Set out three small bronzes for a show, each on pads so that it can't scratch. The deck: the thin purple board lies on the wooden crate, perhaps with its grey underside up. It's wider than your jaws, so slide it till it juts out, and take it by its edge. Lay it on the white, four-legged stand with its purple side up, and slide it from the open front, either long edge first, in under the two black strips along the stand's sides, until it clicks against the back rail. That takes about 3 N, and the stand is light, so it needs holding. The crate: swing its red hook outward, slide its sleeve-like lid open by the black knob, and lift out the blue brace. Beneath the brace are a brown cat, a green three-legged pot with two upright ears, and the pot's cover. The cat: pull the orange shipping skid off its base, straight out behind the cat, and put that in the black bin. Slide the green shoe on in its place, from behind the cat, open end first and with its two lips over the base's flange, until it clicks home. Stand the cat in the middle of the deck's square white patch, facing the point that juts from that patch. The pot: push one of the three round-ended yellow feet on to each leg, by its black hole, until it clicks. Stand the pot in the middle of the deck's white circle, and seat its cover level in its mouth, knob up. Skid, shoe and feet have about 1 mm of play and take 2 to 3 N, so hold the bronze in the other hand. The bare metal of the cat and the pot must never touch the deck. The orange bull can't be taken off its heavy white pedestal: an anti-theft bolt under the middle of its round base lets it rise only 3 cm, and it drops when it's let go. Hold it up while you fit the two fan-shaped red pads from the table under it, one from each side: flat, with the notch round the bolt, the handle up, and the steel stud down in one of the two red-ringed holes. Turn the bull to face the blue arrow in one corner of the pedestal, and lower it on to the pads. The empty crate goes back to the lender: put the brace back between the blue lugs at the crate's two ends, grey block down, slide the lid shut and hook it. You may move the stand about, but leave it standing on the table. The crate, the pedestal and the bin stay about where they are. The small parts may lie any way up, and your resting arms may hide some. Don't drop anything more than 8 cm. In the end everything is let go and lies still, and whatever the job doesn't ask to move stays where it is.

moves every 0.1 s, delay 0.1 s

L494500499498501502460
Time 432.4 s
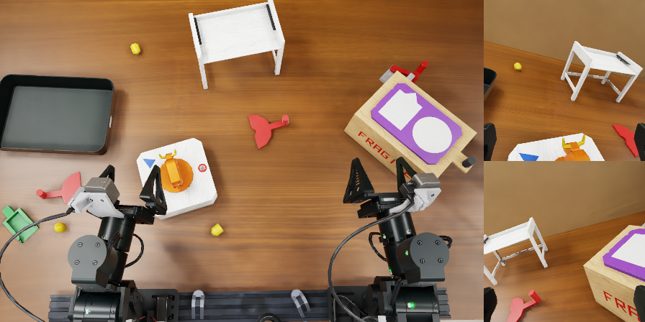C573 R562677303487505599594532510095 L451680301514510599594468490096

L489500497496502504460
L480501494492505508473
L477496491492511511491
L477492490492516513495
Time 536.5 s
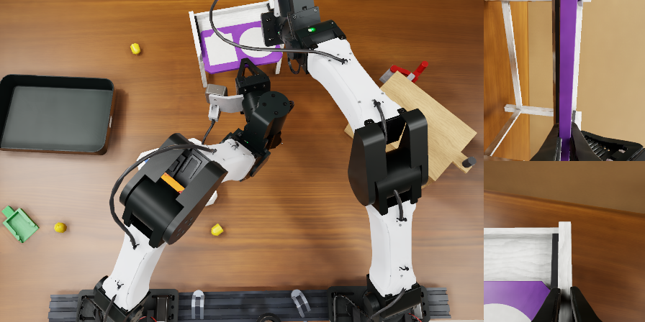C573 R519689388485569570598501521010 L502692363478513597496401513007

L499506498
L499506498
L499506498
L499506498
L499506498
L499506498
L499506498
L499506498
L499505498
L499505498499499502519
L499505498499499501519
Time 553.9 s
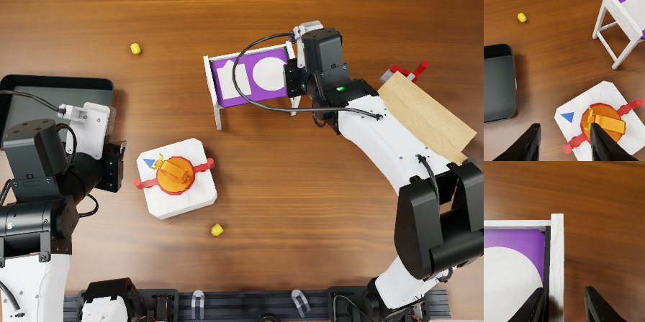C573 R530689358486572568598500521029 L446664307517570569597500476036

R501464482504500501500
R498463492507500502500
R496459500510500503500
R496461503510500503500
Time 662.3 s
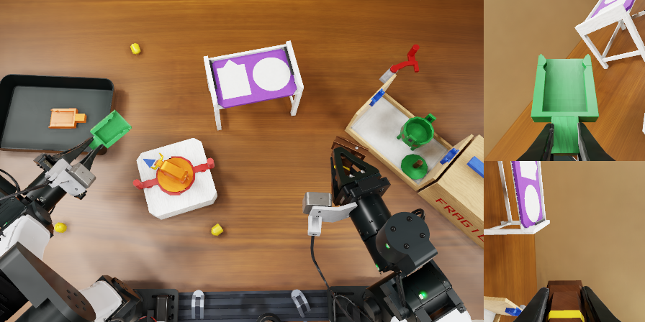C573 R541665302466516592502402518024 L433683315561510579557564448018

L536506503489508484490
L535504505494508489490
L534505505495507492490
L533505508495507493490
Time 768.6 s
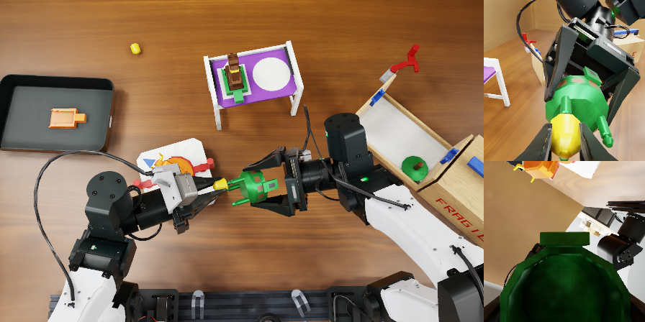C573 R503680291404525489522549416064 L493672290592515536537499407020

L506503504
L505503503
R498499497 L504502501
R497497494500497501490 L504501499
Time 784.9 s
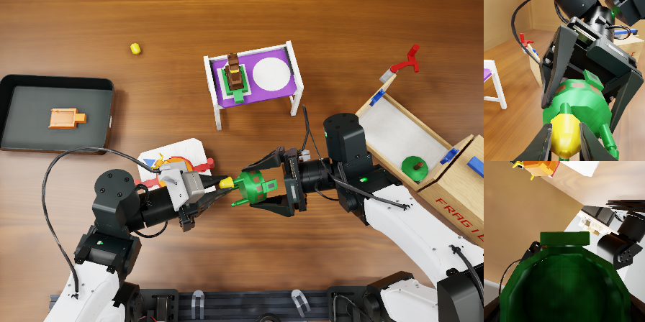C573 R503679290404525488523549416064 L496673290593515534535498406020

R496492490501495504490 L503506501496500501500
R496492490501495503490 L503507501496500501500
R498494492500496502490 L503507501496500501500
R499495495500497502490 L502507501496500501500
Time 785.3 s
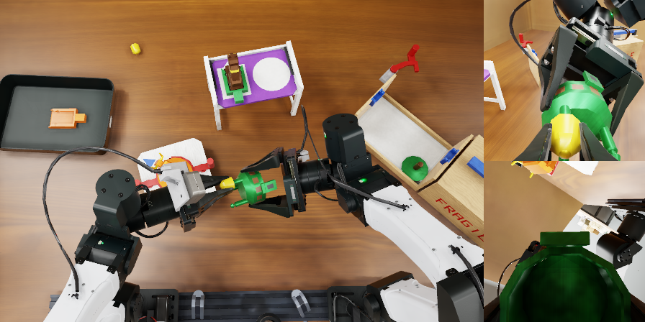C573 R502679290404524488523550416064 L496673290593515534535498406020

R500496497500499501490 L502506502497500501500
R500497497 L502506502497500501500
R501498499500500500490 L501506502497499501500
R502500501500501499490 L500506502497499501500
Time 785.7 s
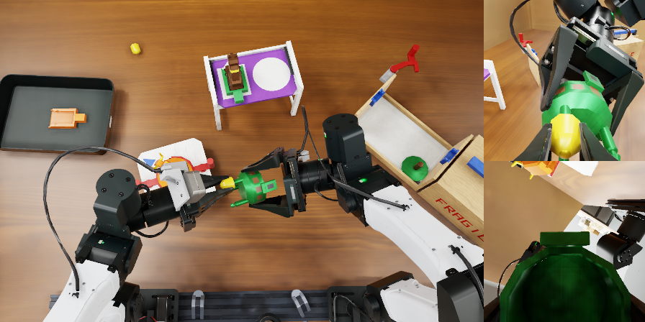C573 R502679290404525488523550416064 L496673290593515534535498406020

R502501502 L500506502497499501500
R502500501 L500506502497499501500
L500505502497499501500
L500505502497499501500
L500504502
L500504502
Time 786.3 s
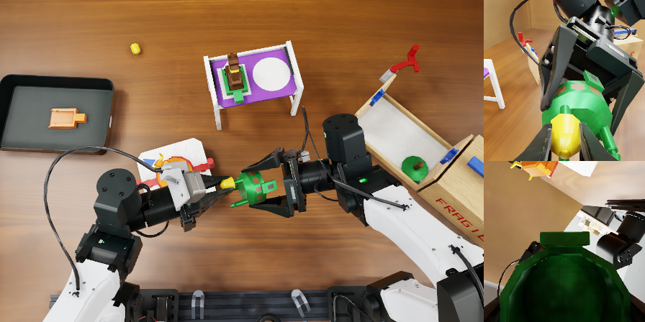C573 R503680290404525488523549416064 L496674290593516534535497406020

L499504503
L499503503
R500498501 L499502503
R500497501 L499501503
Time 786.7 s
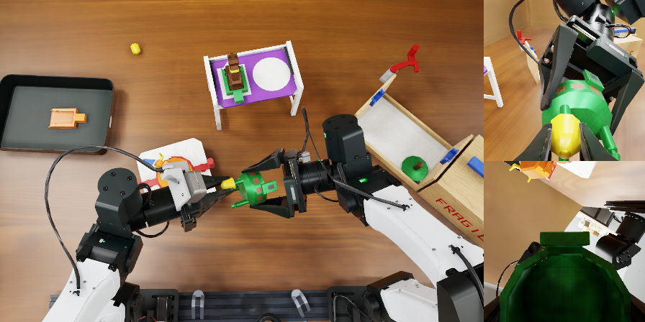C573 R503680290404526488523548416064 L496674290593516534535496406020

R500497501 L499501503
R500497501 L499501503499498500515
R500497501 L499501503499498500515
L499500502500499500509
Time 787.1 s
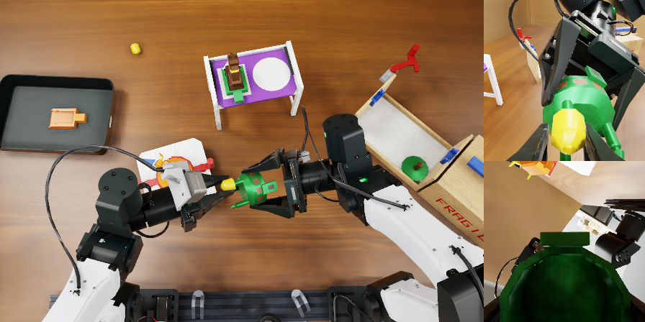C573 R503678289404523487524551417064 L496676291592518535536494407029

R501511504497504496490 L500492501503500499500
R501515506497505495490 L501490499504501499500
R501515506497505495490 L501491499504501499500
R502516506496506495490 L498486499505502498500
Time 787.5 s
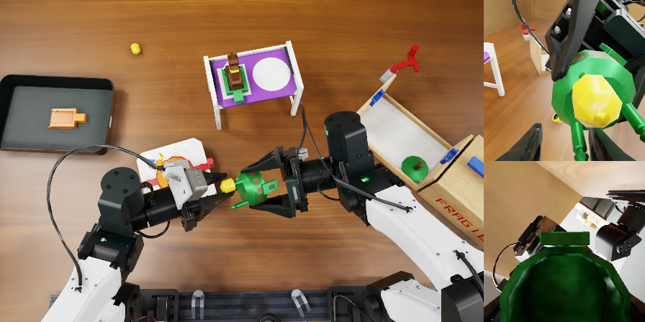C573 R502676289403521485524553419064 L495678291591519536538493408034

R502515506496506495490 L494481498506503498500
R502514503496504496490 L489481494506504499500
R502512501496503497490 L486481492506505499500
R502511500497502497490 L487480492508505499500
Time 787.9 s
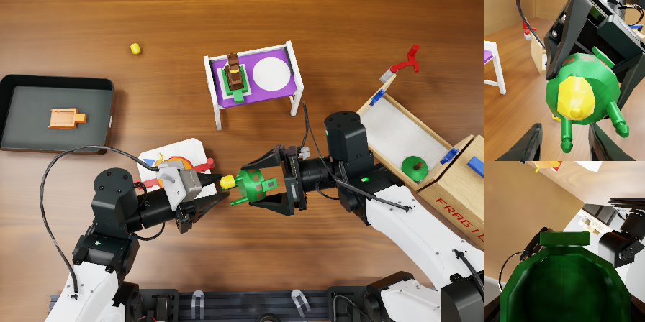C573 R502677291404524489523552418064 L493677290591520536539491408034

R502510500497502498490 L490483492508506498500
R502510499497501498490 L493486492507506499500
R502509499497501498490 L494489493506505499500
R502505500 L494488494506505499500
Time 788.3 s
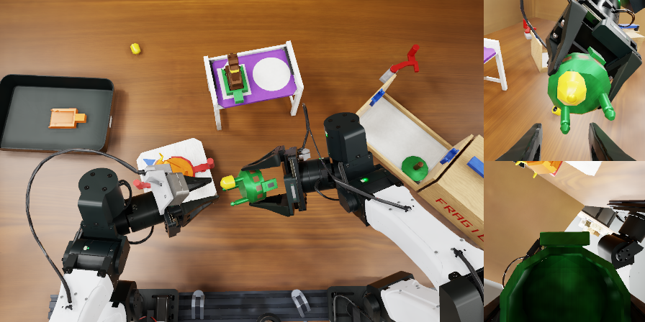C573 R503679291404525489523550417064 L489676289591520535538490408034

R501503500 L494488494506504499500
R501502499 L494489494506504499500
L496487496507504499500
L499487498507504499500
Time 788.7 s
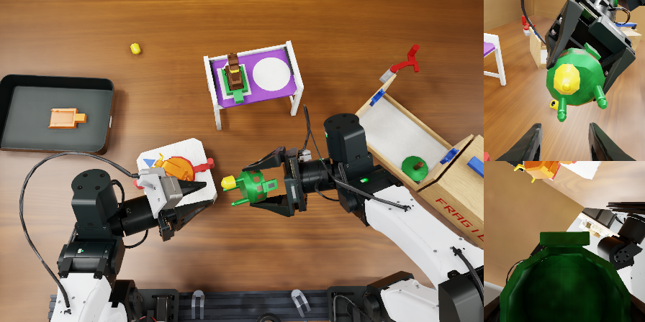C573 R503680291404526490522549416064 L486677287592520535537489408034

L501486499507504499500
L501487499506503499500
L500487499506503499500
L500487499505503499500
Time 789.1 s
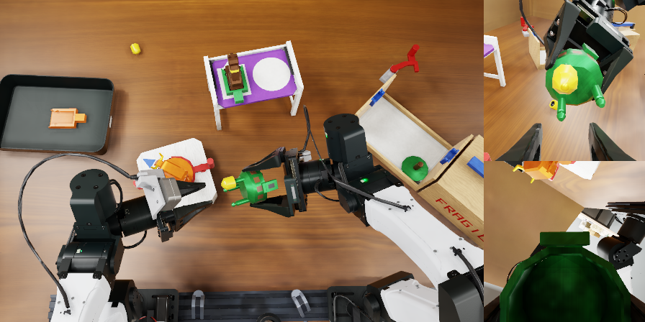C573 R503680290404526489522549416064 L486676287592519534536491407034

L500490499504502499500
L501494499503502500500
L500498500
hold
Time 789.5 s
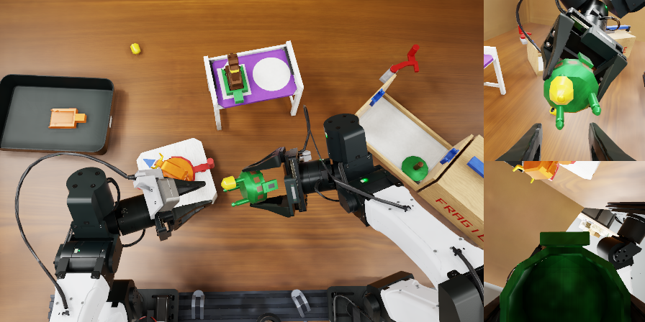C573 R503680290404526489522549416064 L486673286593517533534494406034

hold
hold
hold
L496507509495495501514
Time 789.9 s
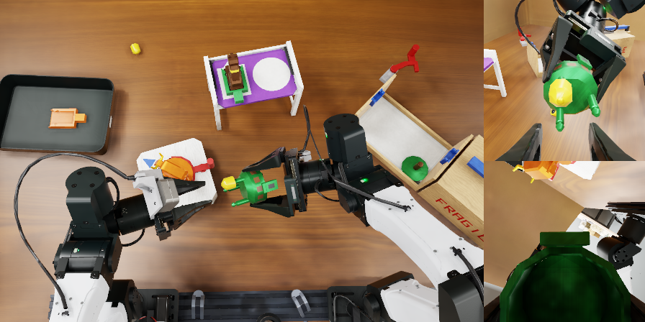C573 R503680290404526489523549416064 L486673286593517532533496406034

L493513518490492501514
L488514528489487503507
L483512535490482504500
R496501499500498500490 L479509541491478505500
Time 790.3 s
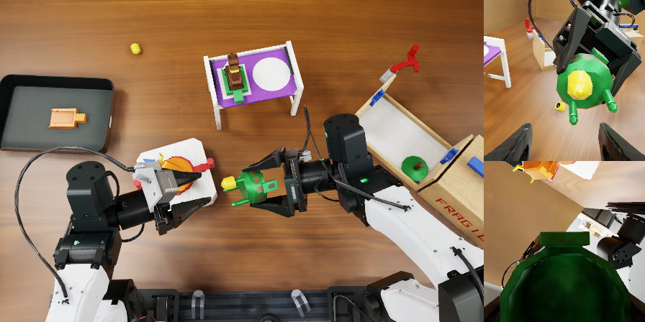C573 R503680290404526489523549416064 L484676291591520537539490409047

R491502497501495499490 L477509545491476505500
R491502497501495499490 L481509535491480504500
R489498499504493499490 L482511535490480504500
R487493501506492499490 L483512538490479505500
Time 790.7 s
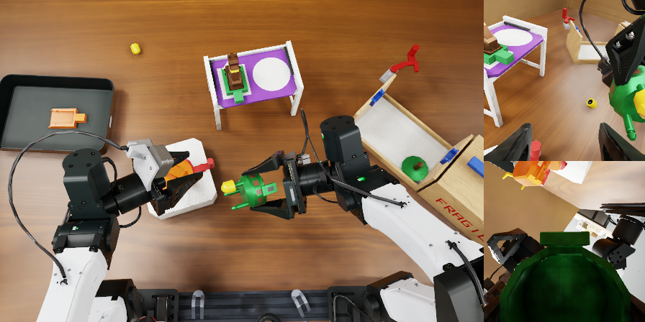C573 R503683289405528487525545415064 L479678302582527550555485418047

R484493502509489498490 L481513545490477506500
R483494503511487497490 L478514546490475506500
R485493504512489499490 L483512534492480505500
R484494504514488499490 L482513533492480505500
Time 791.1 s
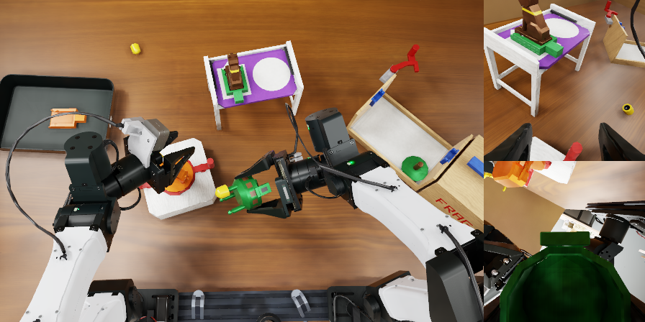C573 R500684288408533477536542417064 L473681314569537563571483432047

R483495502513487498490 L481513537492479505500
R484496503512489499490 L484512532494481504500
R484496504513488499490 L482513533493480504500
R483497502511487498490 L481515535492478505500
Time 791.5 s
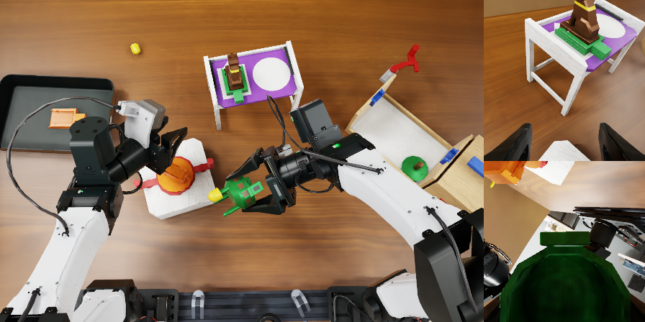C573 R497684288413539470547545424064 L469684324556544570582482446047

R484497503510488499490 L483513531494481504500
R484498503511488499490 L482514531494480504500
R483498502511487498490 L480516534493478505500
R484498501510488499490 L483514530494481504500
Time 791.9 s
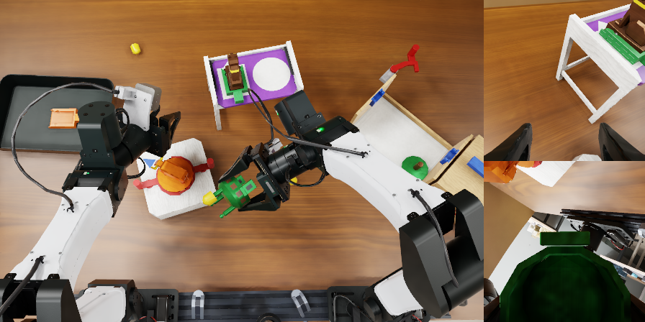C573 R494685288419544462557546432064 L464688333542551575591483461047

R483499501510488499490 L481517531494480505500
R484499501509487497490 L480519532493478505500
R484499501508488498490 L483518528494481505500
R486498503510489499490 L482518528494479505500
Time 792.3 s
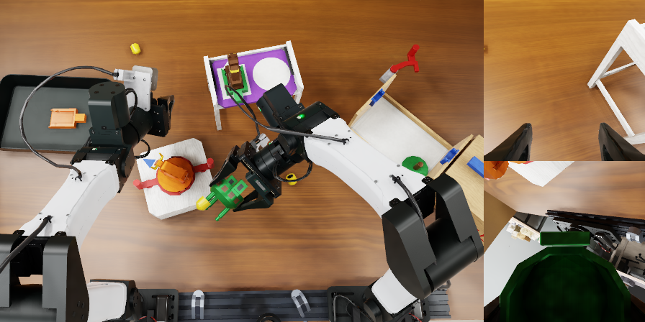C573 R491686287426550455567545441064 L459693344526558577597486478047

R489497504509490498490 L480520530493478505500
R490496504508491498490 L483519526494480505500
R491497503507493500490 L481522526494479505500
R492498502505495501490 L480523528493478506500
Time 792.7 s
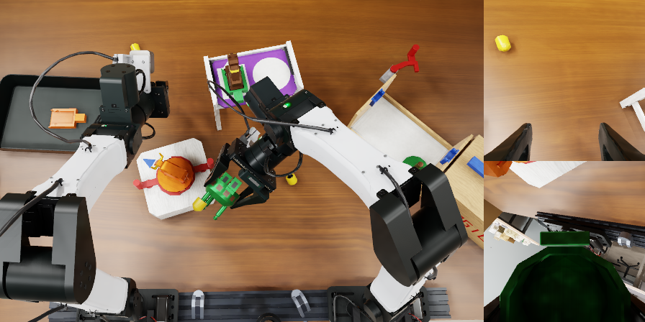C573 R489686288432555452573546449064 L454697353511563576599489495047

R493498501503497501490 L483521525494481505500
R493497500502498501490 L482522525495480505500
R493496500 L481522527494478506500
R494497500 L484521524495480506500
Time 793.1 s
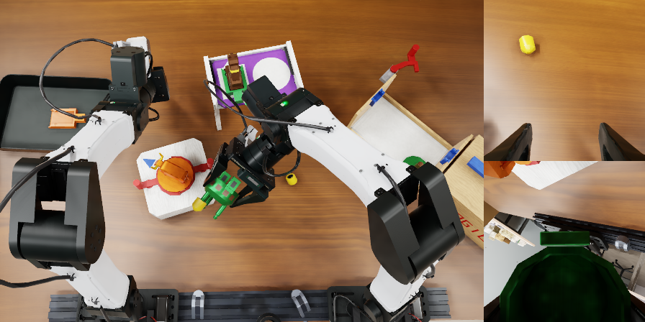C573 R489686288433556452574547452064 L449703363496569572599494512047

R496498501 L479521522496480506500
L476520520496481505500
L476519517497482505500
L478519514497485504500
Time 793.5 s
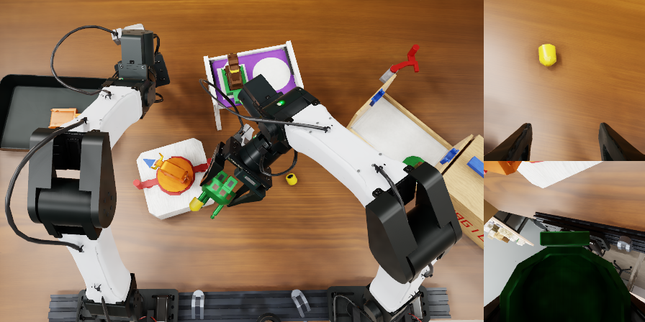C573 R488685288433556451574548453064 L444708371482572567596499527047

L480518511498488504500
L482516508498490503500
L486512506499493502500
L491507507501496502500
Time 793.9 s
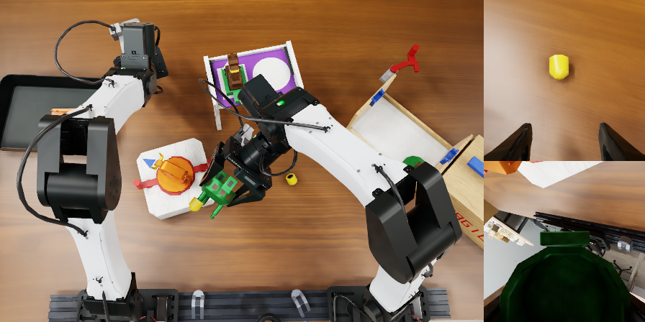C573 R487685288433556451574548453064 L441712376477573564594501533047

L494504507501497501500
L495505506
L495505505501498501500
L495506504
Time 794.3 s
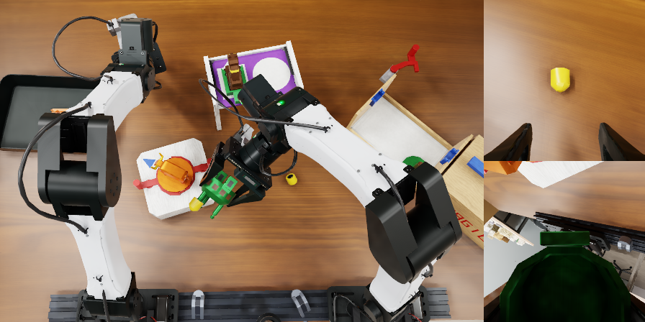C573 R487685288433556451574548453064 L440710378476572566594500534047

L494506505501498501500
L494505506
L495507504
L497509502
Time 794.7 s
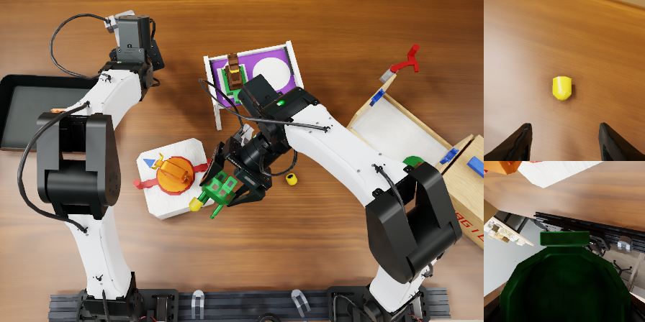C573 R487685288433556451574548453064 L439709380476570567594499535047

L497510500
L497510500
L498510500
L498508500
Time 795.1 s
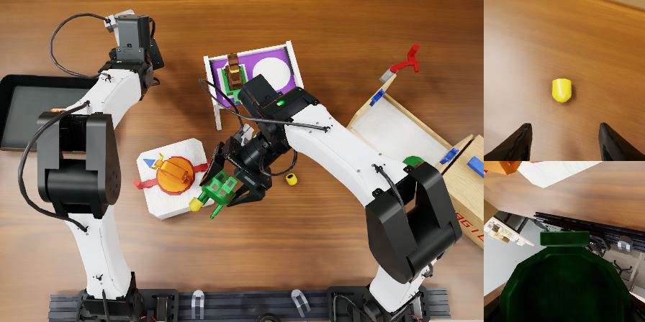C573 R487685288433556451574548453064 L439710380476570567594499535047

L498504500
hold
L498499500
hold
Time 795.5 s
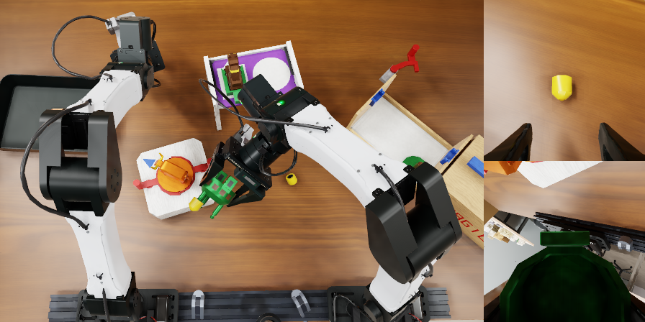C573 R487685288433556451574548453064 L439711380476571566594499535047

hold
L498502502
L497505505
L495511511
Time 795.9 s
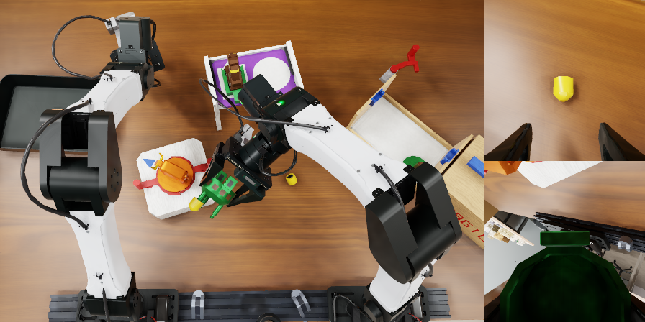C573 R487685288433556451574548453064 L438712380475571566594500535047

L493515514
L492517515
L492517514
L494514513
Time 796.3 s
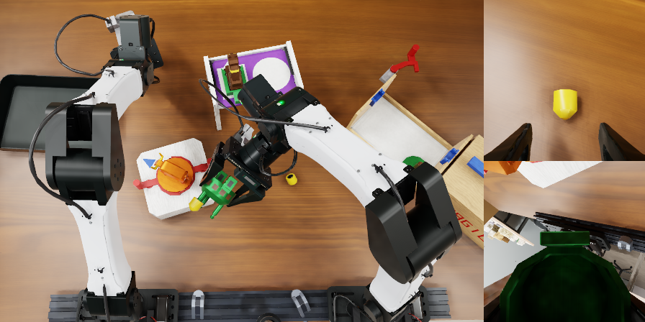C573 R487685288433556451574548453064 L436717385474571566593500536047

L496512512
L498510511
L499509510
L500508508
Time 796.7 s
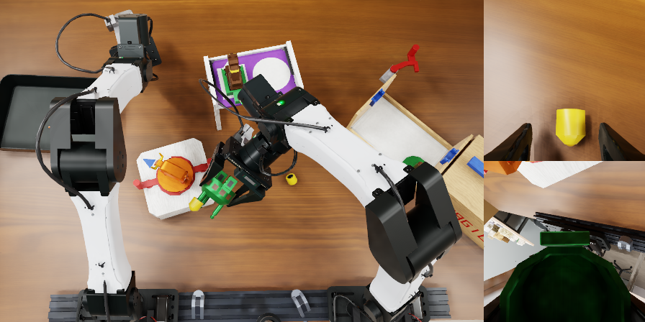C573 R487685288433556451574548453064 L434721389473570566593501537047

L501506506
L502503503
L503501501
L503501501
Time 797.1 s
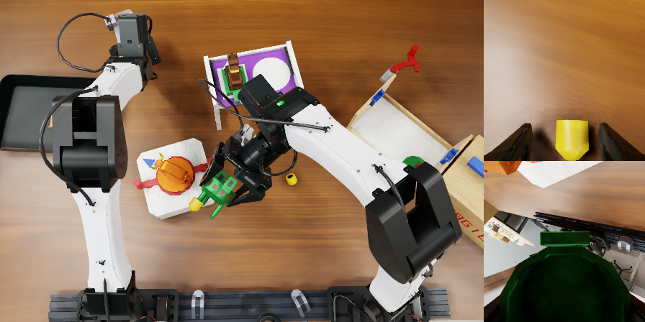C573 R487685288433556451574548453064 L433722390472570566593501537047

L503501500
L503501500
L502501500
L502501500500501499462
L501501500500500499462
L501501500500500500482
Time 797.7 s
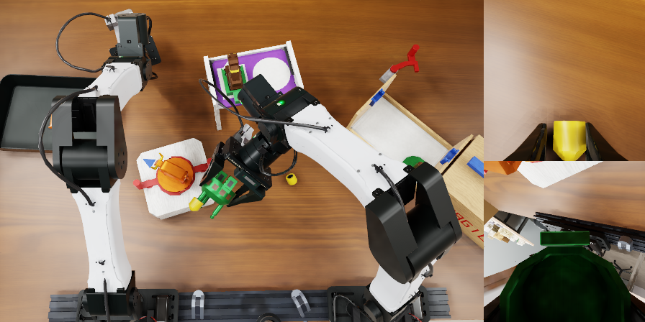C573 R487685288433556451574548453064 L433722390474570566593501536024

L501501499500500500490
L500501499500500500490
L500501499500500500490
L500492499
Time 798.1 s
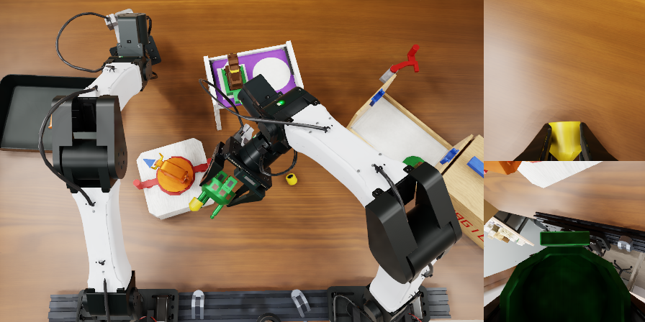C573 R487685288433556451574548453064 L434722391474570566593500536020

L500482499501500500490
L500479499
L500476499500500500490
L500476500
L500476502
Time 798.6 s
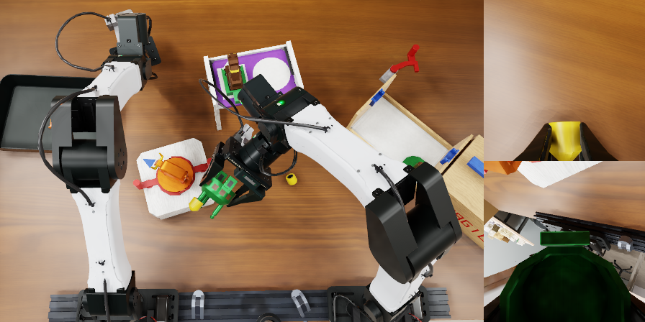C573 R487685288433556451574548453064 L434722390474572564593501536020

L500476504504499500490
L501477504504500500490
L500477503504499500490
L501477503504500500490
L500477503504500500490
L501481503503500500490
